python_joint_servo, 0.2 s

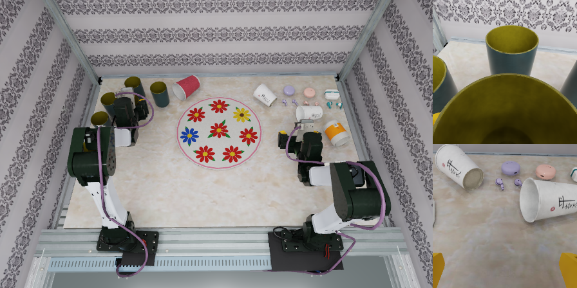R joints 2 88 20 44 5 0, 378 -298 84, 91 -3 -41, -2 -100 3, 93. L joints 5 111 54 35 -7 -4, 517 349 103, 91 17 -38, 18 -98 -1, 67. Camera -162 -1 955, 50 1 -87, 0 -100 -1
right.servo_j([0.038, 1.534, 0.358, 0.761, 0.080, -0.003])
right.gripper.move(0.093)
left.servo_j([0.084, 1.934, 0.935, 0.618, -0.130, -0.062])
left.gripper.move(0.067)

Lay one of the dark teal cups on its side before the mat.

left.servo_j([0.088, 1.844, 0.960, 0.508, -0.109, -0.054])
left.gripper.move(0.061)
